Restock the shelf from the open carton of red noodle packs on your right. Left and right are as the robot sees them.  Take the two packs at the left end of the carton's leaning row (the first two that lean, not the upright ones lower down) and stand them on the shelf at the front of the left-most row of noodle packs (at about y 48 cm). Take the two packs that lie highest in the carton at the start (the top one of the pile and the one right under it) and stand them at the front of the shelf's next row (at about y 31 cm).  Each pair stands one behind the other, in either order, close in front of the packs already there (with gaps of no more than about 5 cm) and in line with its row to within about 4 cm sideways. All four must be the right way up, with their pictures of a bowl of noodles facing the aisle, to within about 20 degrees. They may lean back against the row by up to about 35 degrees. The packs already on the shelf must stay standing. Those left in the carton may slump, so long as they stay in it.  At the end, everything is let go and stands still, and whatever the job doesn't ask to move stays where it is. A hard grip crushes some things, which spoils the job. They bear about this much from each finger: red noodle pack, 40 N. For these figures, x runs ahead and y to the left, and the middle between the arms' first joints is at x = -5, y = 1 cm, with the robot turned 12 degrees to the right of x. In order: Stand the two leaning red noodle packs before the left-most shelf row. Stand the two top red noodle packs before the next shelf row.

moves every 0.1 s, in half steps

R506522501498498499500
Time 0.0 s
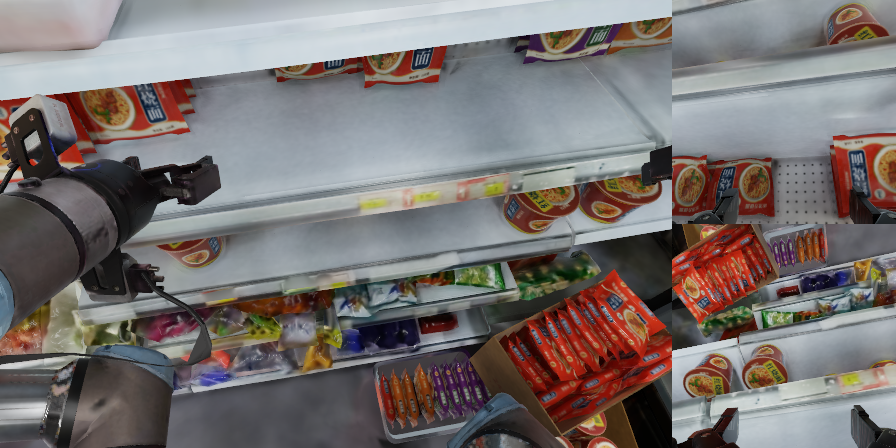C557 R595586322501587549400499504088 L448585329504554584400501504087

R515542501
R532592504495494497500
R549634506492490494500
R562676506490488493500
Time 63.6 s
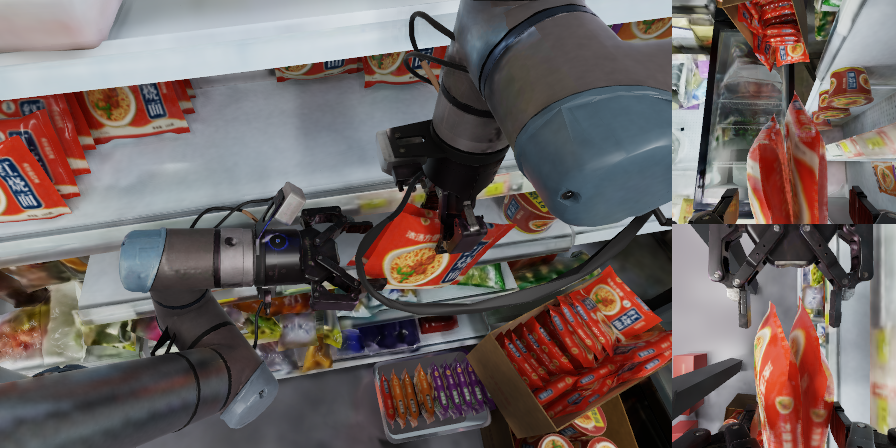C557 R530607317500600499484501599060 L516617313595526516484500599087

L567504502497500510460
L543502500499500506460
L525500500498500504460
L513500500
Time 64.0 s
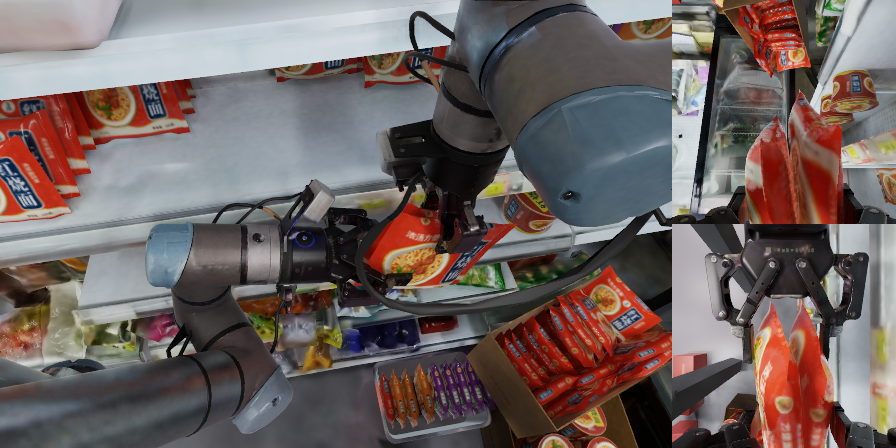C557 R530607317500600500484500599060 L523618313594529516483501599070

L507498499500502500460
L504498500500502500460
R496500498 L503496499501502498460
R496500498 L503496499501502498460
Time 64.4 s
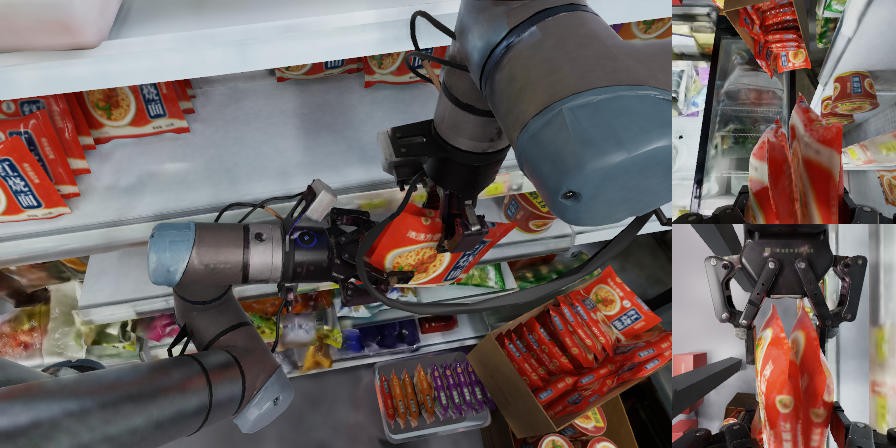C557 R530607317500600500484500599059 L523618313594530515484501599066

R496500498 L503496499
R496500498 L503496499
R496500498 L503496499
R496500498 L503496499
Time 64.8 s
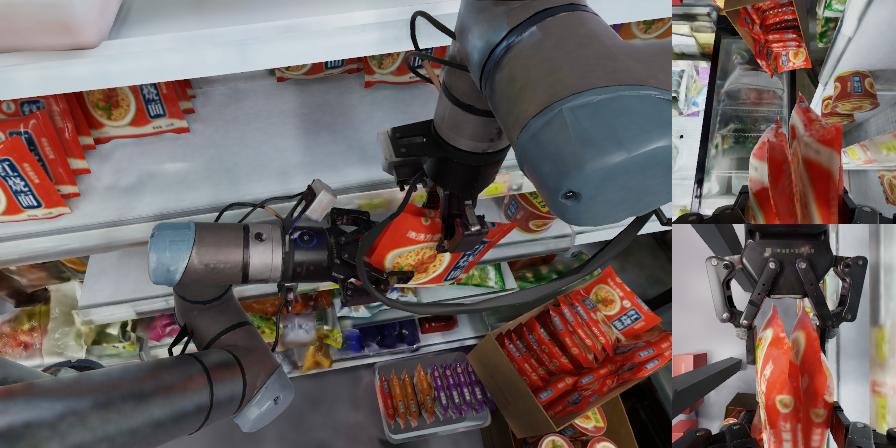C557 R530607317500600500484500599059 L523618313594529515484501599066

R496500498500500500529 L503496499
R496500498500498500529 L503496499
R496500498500500500529 L503496499
R496500498500498500529 L503496499
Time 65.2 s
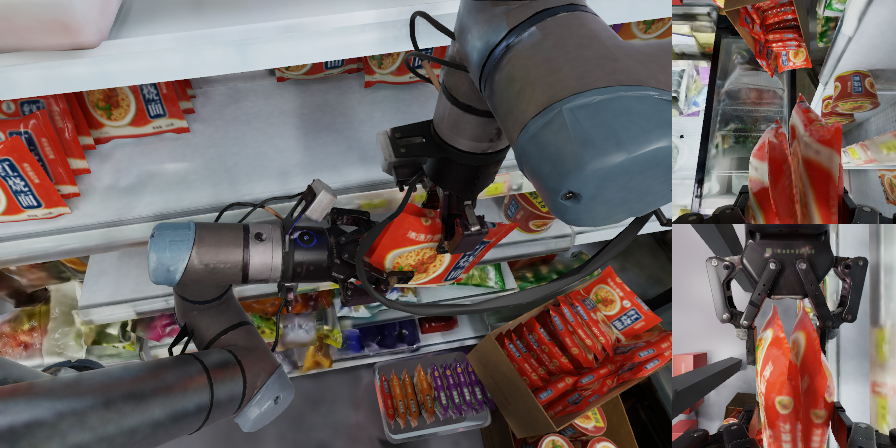C557 R530607317500600500484500599062 L523618313594529515484501599066

R498500499500500500526 L503496499
R498502499500500500510 L503498499
hold
hold
